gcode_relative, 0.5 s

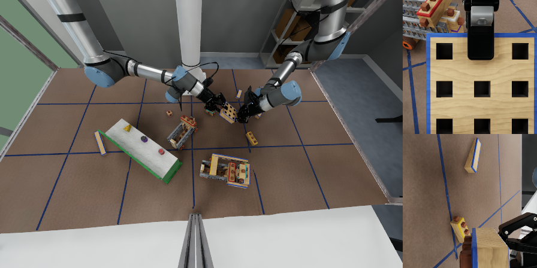R 441 180 230, 31 79 -53, 8 54 84, 44. L 471 258 180, -9 -54 -84, -95 30 -10, 31. Camera 857 1 809, -41 7 -91, 6 100 5

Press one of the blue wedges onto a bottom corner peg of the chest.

T1 G91 G1 X0.0 Y0.0 Z0.0 A0.0 B-0.1 C-0.1 S3.7
T2 G91 G1 X0.0 Y0.0 Z0.0 A0.0 B0.0 C0.0 S45.5
